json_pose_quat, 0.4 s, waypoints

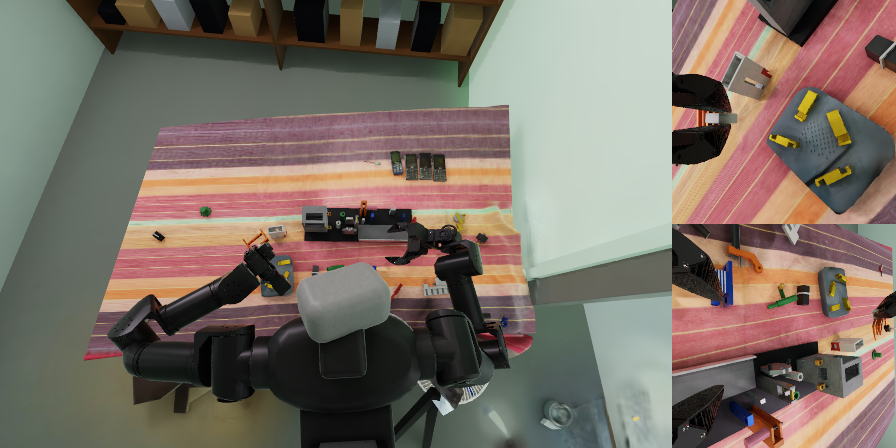R 338 -178 119, 13 71 -69, 98 -18 0, 92. L 342 270 133, 38 16 -91, -58 81 -10, 12. Camera 66 0 1286, 30 0 -96, -5 -100 -2
{"right": {"position": [0.338, -0.178, 0.119], "rotation": [0.251, -0.707, -0.587, -0.303], "gripper": 0.092}, "left": {"position": [0.342, 0.270, 0.133], "rotation": [0.210, -0.311, 0.927, 0.017], "gripper": 0.012}}

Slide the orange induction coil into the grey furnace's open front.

{"right": {"position": [0.337, -0.178, 0.118]}, "left": {"position": [0.330, 0.143, 0.133], "rotation": [0.249, -0.080, 0.965, 0.001], "gripper": 0.000}}
